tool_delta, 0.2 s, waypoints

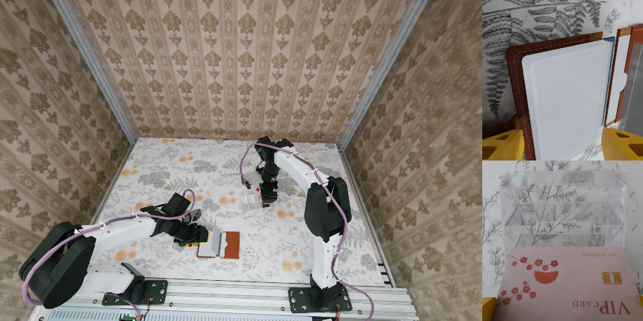R 97 730 465, -14 99 -2, -13 0 99, 85. L -143 805 288, 56 82 -4, 82 -57 -3, 47. Camera 837, 1 76 65, 100 -1 0

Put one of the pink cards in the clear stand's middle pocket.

R499498501500500500498 L501500500500500500501
